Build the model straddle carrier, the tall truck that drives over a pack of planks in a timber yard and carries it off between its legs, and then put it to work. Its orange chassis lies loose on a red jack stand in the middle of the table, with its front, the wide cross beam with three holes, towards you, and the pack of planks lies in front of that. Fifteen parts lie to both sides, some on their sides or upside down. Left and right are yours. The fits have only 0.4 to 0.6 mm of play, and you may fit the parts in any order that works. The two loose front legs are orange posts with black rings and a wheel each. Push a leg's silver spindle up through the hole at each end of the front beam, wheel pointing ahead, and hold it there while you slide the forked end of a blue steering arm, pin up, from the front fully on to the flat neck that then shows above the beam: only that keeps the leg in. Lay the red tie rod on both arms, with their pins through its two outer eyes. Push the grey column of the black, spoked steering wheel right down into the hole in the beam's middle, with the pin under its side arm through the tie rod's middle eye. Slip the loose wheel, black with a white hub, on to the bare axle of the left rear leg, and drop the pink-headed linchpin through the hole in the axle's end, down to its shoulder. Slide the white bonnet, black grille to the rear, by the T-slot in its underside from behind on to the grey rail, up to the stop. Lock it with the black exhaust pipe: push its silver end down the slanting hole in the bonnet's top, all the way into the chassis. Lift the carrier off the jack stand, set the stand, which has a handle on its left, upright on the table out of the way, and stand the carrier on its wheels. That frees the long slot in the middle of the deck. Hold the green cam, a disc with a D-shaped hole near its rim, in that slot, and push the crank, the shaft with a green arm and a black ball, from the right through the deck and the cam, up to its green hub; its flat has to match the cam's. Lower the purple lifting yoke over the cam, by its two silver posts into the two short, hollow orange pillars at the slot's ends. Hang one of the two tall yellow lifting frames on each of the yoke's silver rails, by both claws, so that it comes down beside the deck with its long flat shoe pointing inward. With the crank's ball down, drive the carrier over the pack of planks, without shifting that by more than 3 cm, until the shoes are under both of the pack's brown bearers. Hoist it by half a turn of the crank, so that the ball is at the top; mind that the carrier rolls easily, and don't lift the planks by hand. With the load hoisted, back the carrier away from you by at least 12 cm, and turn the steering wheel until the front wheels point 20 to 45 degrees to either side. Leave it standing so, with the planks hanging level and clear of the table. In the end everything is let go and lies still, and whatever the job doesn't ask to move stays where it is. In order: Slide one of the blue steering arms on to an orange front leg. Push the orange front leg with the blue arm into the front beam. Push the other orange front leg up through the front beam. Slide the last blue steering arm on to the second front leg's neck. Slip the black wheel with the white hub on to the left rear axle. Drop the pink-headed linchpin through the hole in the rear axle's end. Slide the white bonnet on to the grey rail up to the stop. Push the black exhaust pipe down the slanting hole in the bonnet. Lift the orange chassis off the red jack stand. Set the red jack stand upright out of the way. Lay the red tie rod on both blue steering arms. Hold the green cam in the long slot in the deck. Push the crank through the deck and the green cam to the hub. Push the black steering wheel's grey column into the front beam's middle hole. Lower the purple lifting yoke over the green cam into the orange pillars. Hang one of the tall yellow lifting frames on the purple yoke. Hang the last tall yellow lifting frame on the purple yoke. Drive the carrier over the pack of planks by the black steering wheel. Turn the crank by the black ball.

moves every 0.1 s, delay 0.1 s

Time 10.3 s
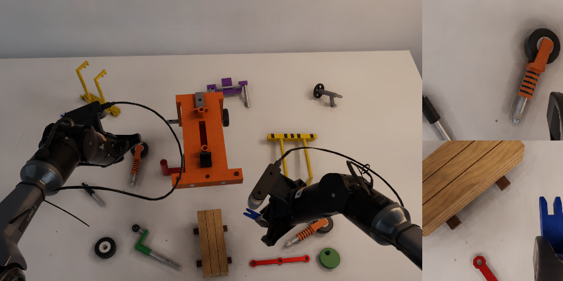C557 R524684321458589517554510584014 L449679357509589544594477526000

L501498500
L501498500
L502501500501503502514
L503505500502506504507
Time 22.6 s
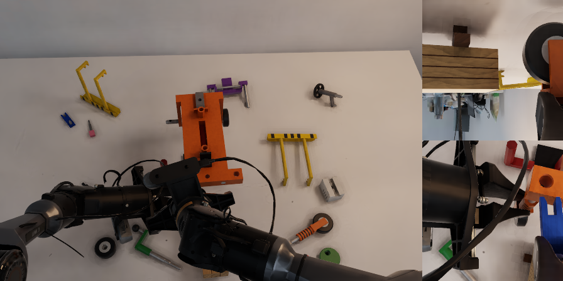C557 R487663321483582555595498531014 L483687335580553530466498594015

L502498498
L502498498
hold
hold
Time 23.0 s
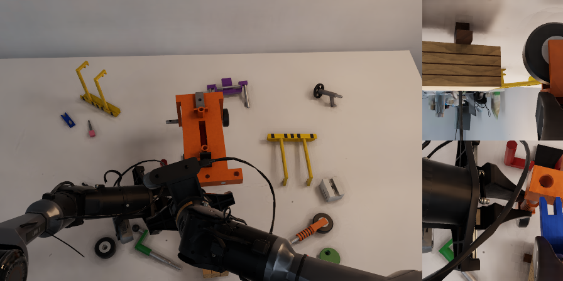C557 R487663321483582555595498531014 L483687335580552529466499594015

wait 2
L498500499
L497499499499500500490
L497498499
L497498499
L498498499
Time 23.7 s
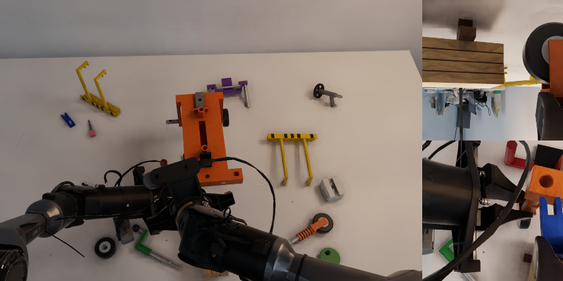C557 R487663321483582555595498531014 L483687334581551529466500594015

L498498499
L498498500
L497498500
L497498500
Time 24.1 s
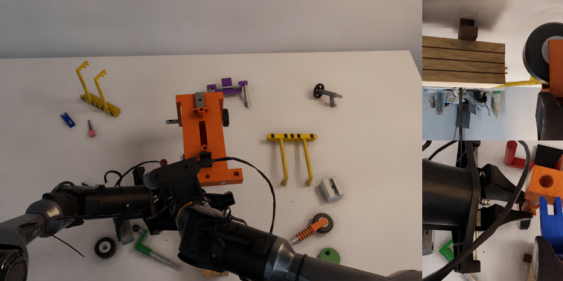C557 R487663321483582555595498531014 L483687334581552528466501594015

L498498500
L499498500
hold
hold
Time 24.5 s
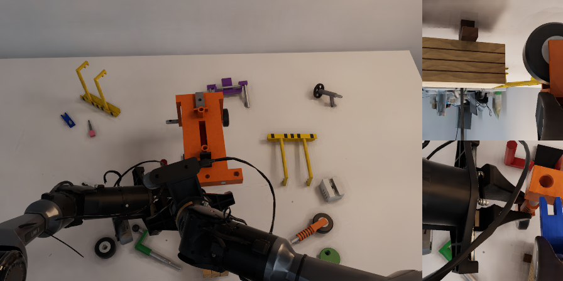C557 R487663321483582555595498531014 L483686334581552528467500594015

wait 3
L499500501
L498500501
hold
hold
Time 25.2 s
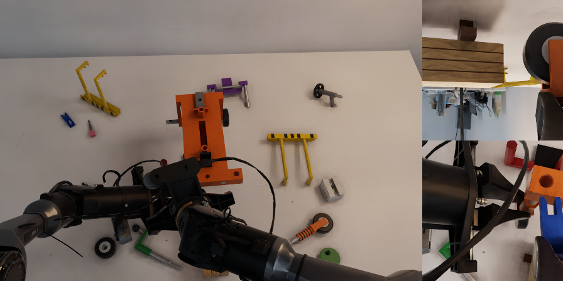C557 R487663321484582555595498531014 L483686334581552529467500594015

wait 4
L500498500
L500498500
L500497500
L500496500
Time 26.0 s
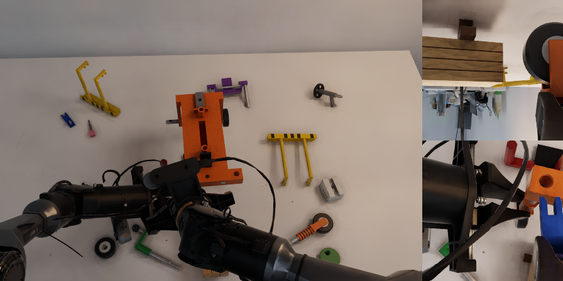C557 R487663321484582555595498531014 L483686334581552528467500594015

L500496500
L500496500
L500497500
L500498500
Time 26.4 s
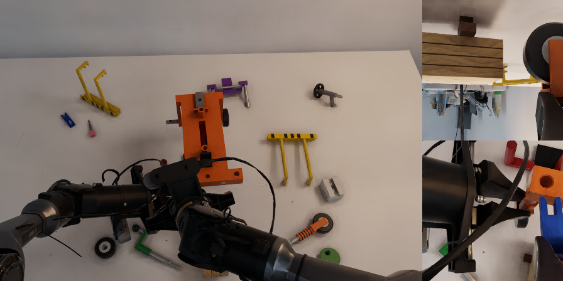C557 R487663321484582555595498531014 L482685334581552528467500594015

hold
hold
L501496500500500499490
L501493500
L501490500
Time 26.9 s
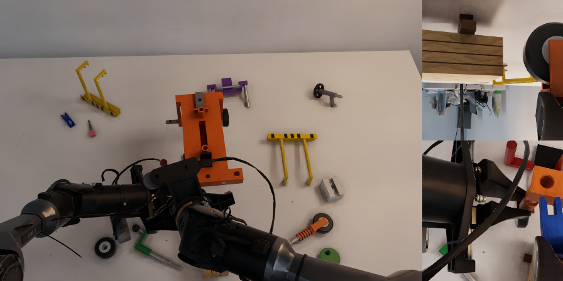C557 R487663321484582555595498531014 L483684334581552528467500594015

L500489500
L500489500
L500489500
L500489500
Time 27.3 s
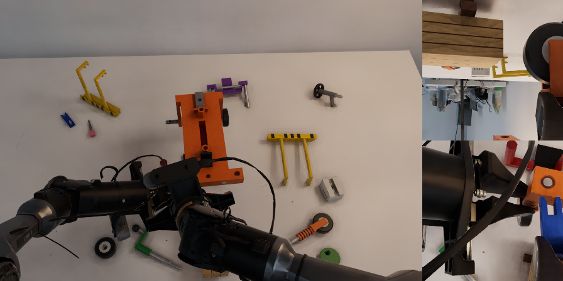C557 R487663321484582555595498531014 L483681334581551529467500594015

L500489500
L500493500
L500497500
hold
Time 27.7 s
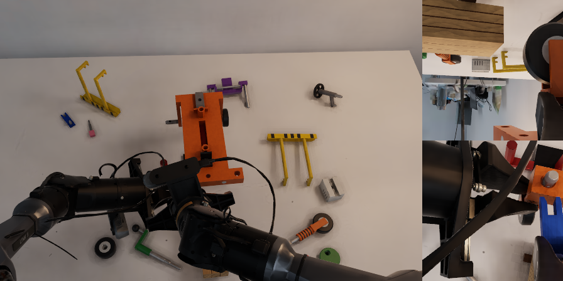C557 R487663321484582555595498531014 L483678334581551528467500594015

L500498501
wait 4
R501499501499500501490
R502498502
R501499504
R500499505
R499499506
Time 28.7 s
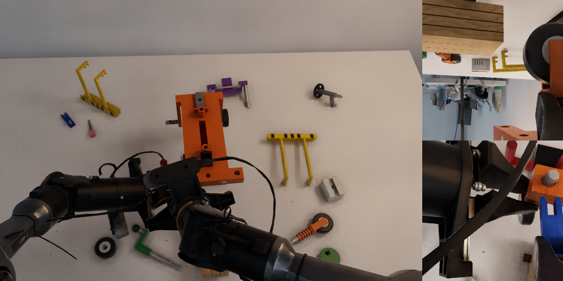C557 R487662322483582555595498532014 L483677334581551528467500594015

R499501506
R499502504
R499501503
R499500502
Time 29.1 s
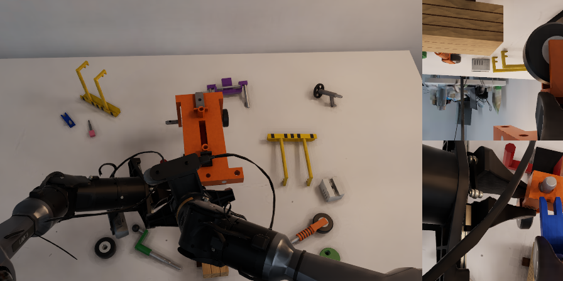C557 R487663323484582555595498531014 L483677334581551528467500594015

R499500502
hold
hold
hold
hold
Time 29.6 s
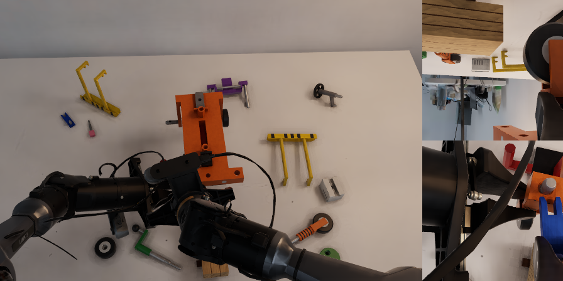C557 R487663323483582555595498531014 L483677334581551528467500594015

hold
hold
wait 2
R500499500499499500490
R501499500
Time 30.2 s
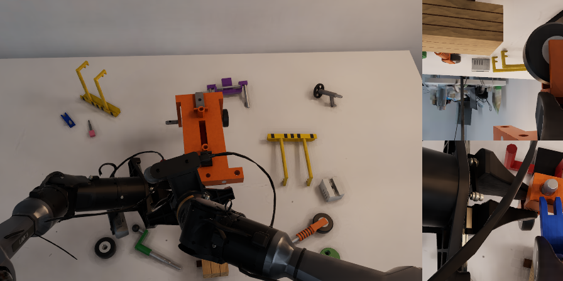C557 R487663323483582555595499532014 L483677334581551528467500594016

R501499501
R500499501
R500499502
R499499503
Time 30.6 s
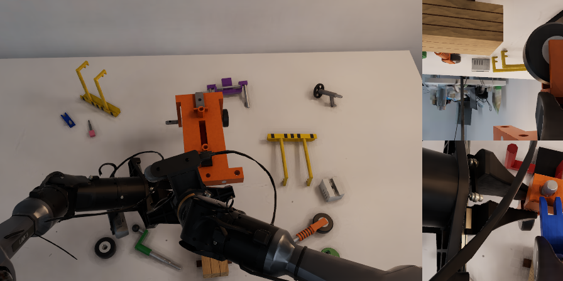C557 R487662324482582554595499532014 L483677334581551528467500594016

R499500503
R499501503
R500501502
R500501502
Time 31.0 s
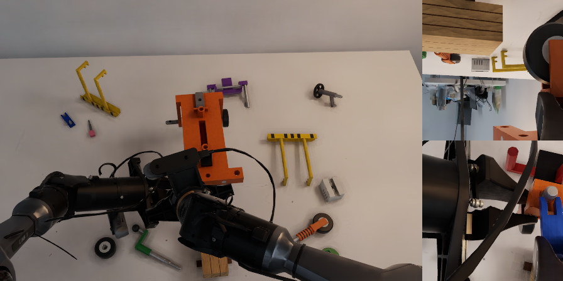C557 R487662325482582554595499532014 L483677334581551528467500594016

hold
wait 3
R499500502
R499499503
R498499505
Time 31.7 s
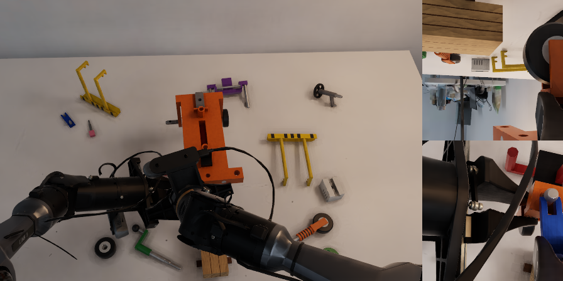C557 R486663325482582554595499532014 L483677334581551528467500594015

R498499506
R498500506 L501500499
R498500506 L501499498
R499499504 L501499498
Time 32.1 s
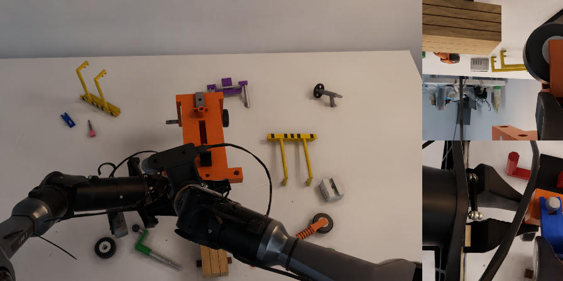C557 R486663327482582554595499532014 L482677334581551529466500594015

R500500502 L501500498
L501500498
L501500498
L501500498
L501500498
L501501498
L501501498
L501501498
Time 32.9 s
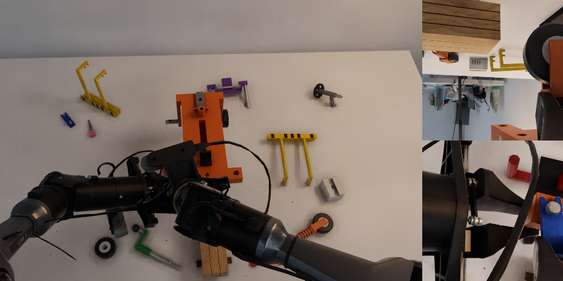C557 R485663328482582554595500532014 L482677335581551529466500594015

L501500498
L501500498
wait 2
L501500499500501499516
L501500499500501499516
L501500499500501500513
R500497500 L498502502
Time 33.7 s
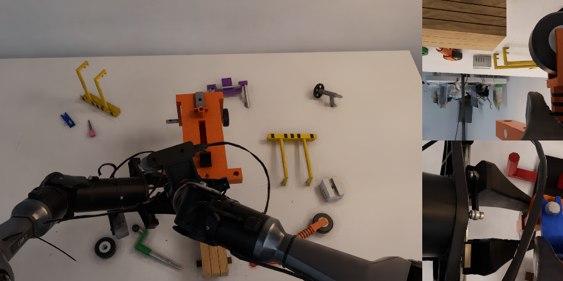C557 R485664328483583553595499532014 L483676333582550528467500595029

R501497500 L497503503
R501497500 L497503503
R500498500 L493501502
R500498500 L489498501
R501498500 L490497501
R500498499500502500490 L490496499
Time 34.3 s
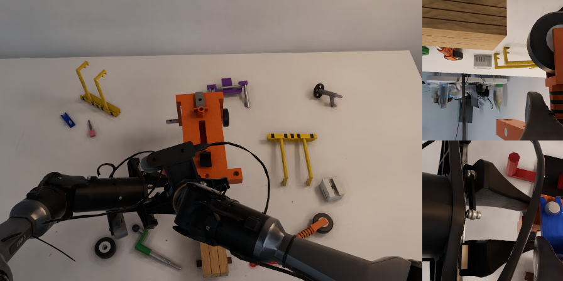C557 R485664328483583553595499532014 L482676333581551528467500594030

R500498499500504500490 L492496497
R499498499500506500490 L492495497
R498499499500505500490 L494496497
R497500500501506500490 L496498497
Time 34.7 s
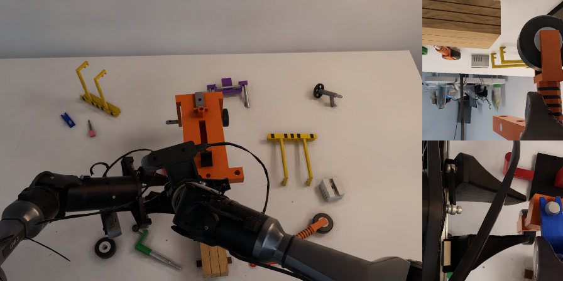C557 R486663328484583553596499529014 L480675333581551529467499594030

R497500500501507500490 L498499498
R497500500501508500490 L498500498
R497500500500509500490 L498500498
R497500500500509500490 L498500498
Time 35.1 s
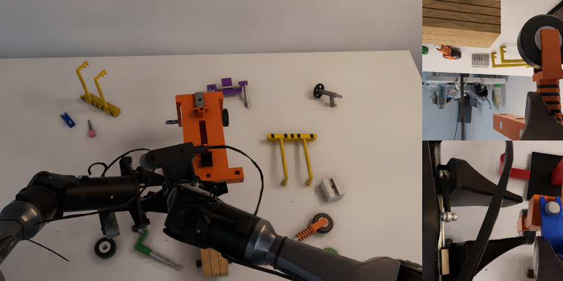C557 R485663328488583554598499522014 L479674333581551529467499594030

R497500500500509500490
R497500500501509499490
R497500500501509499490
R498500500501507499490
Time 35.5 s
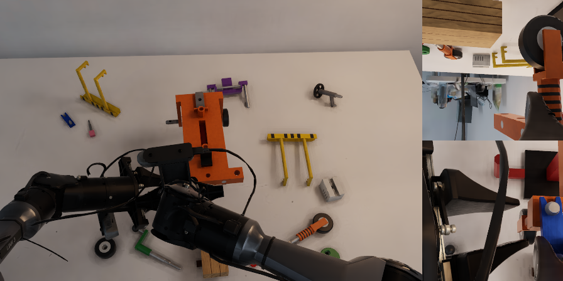C557 R484663328494583555599499513014 L479674333581551528467500594030

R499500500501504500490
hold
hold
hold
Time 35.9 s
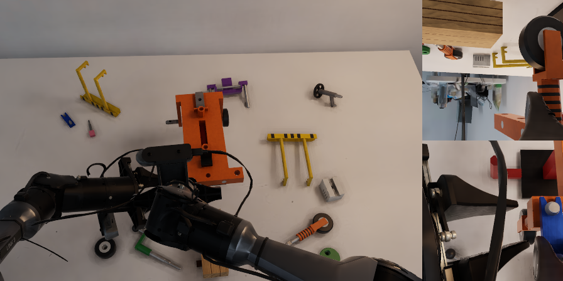C557 R484663328496583555600499508014 L479674333581551528467500594030

R500500500501500500514 L496502502501500503500
R501500500501500500512 L493503503501501506500
R502492496500500502509 L488505505503502511500
R503485492498500504500 L485505509505503514500
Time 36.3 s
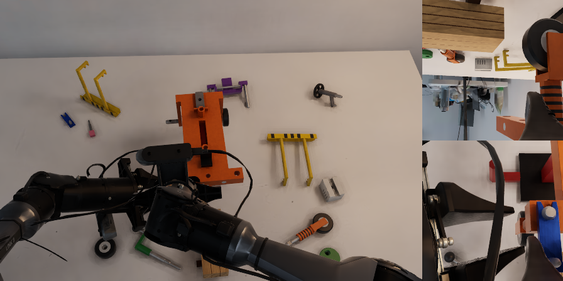C557 R484662328496582556600499508025 L478675332580554527469499595030

R508480489497500507500 L481506512507504517500
R513479487495501509500 L478507514508505519500
R524486486492504509505 L477508515509505521500
R533494488490508508505 L476508516509506522500
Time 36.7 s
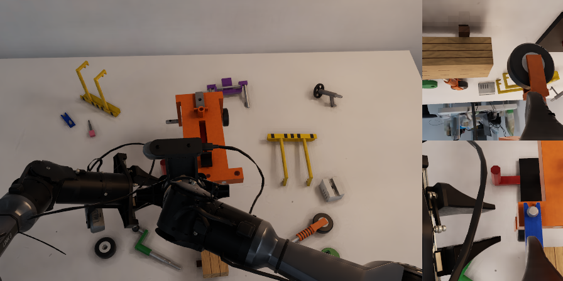C557 R487654326490582556600507507026 L473677333572565524476490597030

R539507490489511505506 L477506516509506521500
R540516492489513502500 L479505516508505519500
R536520493490513501500 L484505515507504516500
R536524493490514499500 L486505515507505515500
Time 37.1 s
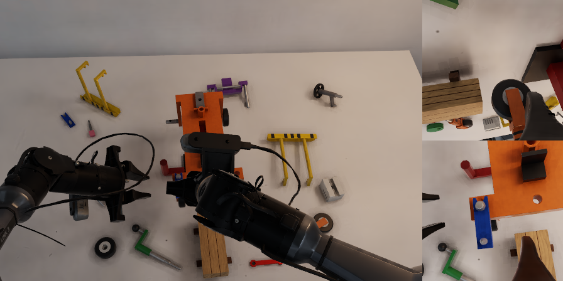C557 R500654324493586550599512494032 L465679336558577524487479597030

R537526492490515498500 L485505516507505516500
R535526492491515498500 L486506516507505515500
R536527491491516498506 L485507517506505516500
R537529491491517497506 L485508518506505516500
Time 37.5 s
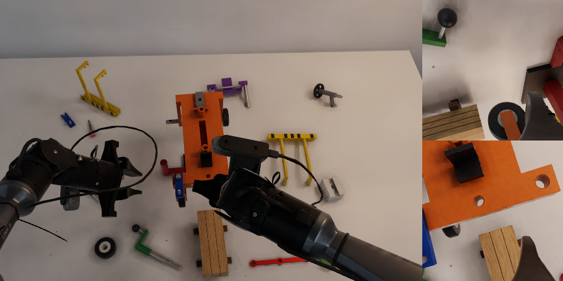C557 R511660324502590544597508478033 L461680339547585525498473596030

R534527491491516498500 L486507518506505515500
R534528490492516498500 L485508519506505515505
R535529489493517498500 L485508520506505516505
R530526490494516498500 L487507519506505515500
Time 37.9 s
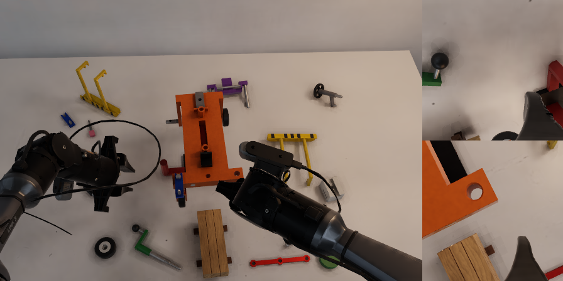C557 R522668323512592537592503461037 L456681342535590526509470595033

R530527491494518499500 L486507521506505516500
R531528491495519499500 L484507523507506517500
R525524492496516500500 L487505521506505514500
R524525491497517500500 L486505523507506516500
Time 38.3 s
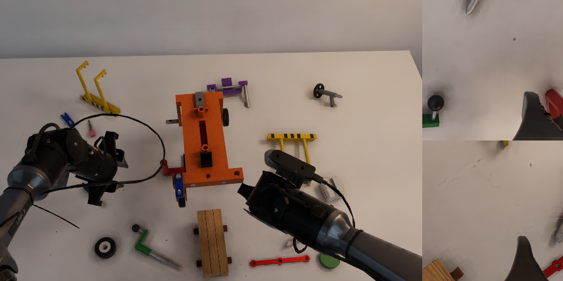C557 R532675321522593530583499444037 L450683346520594527520469593034

R525527492497520501500 L485506525507507518500
R527530491498523502500 L482507529508508521500
R526531491498524502500 L480507531508508522500
R523531491498525502500 L480506533508509522500
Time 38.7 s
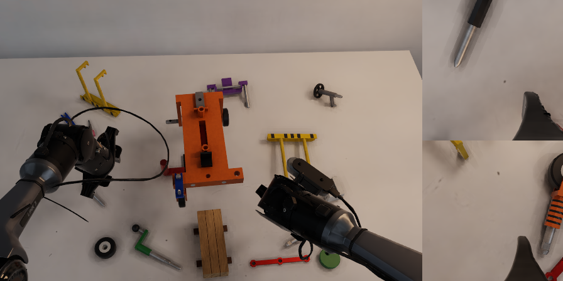C557 R540682320527593525569499428037 L444685351503595530532471590034

R520531491498525501500 L481505535509509522500
R514524491497518500500 L481505536509510521505
R507516492497510500500 L482505537509510521505
R503510493497504500500 L482505539509510521500
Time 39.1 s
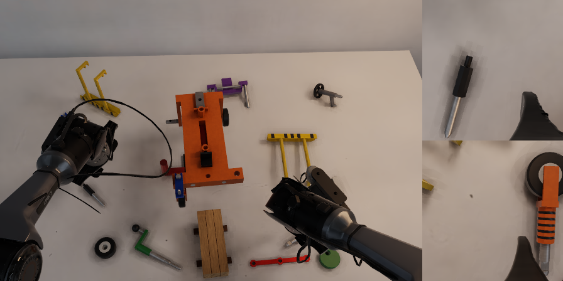C557 R546688319530593520551502414037 L436687359483592536547476585037

R502509493497502500500 L483505540509511521500
R502509493497502500500 L482505541509511521500
R503509493497502500500 L481505542508512521500
R502507494497502500500 L480505542508512520500
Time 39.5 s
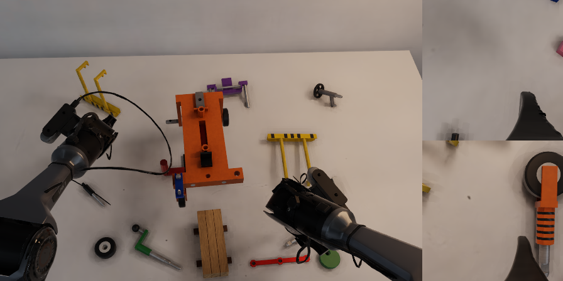C557 R546689319530593519550501414037 L428689369465583544560484579038

R501505496 L481505539507511518500
R500502498 L485505533506509514500
L487505527505508510500
L489504523504507508500
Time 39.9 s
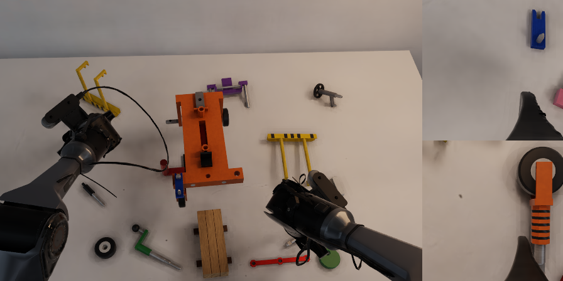C557 R546690317530594517549500413037 L421691379454573551569493572038

L492504520503506506500
L494503518503505505500
L496503516502505504500
L497503515502505503500
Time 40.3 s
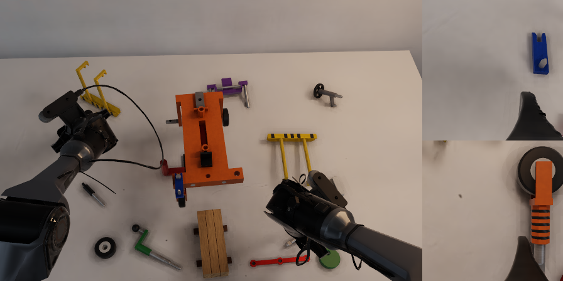C557 R546690317530594517549500413037 L416692383451568555573497569038

L498504514502505503500
L498504513502505503500
L499504513502504503500
L501503511502504502500
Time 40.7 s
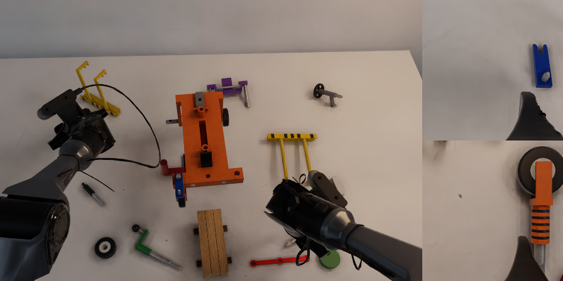C557 R546690317530594517549500413037 L414692385449565556574500567038

L503503509501503500500
L504503508501503499500
L504503507
L505504506
